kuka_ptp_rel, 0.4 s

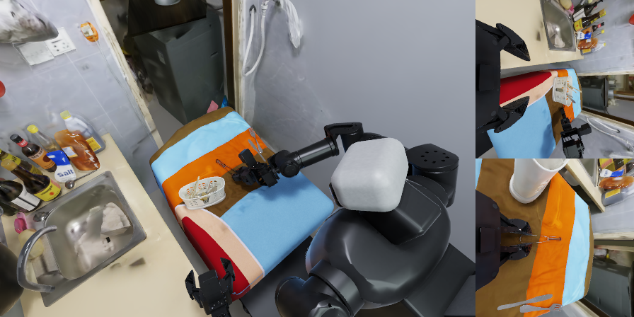R joints -62 -26 94 -88 -96 8 -52, 553 -4 16, 68 14 -72, 20 -98 0, 21. L joints 57 7 50 -162 28 50 -33, 263 338 179, 77 -21 -60, -27 -96 -1, 92. Camera 84 341 1032, 44 -34 -83, -61 -79 0

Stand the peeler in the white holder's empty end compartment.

R: PTP_REL {A1 -0.33, A2 -1.97, A3 -5.07, A4 -4.87, A5 -0.98, A6 4.68, A7 -3.51}
R: GRIP(0.0)
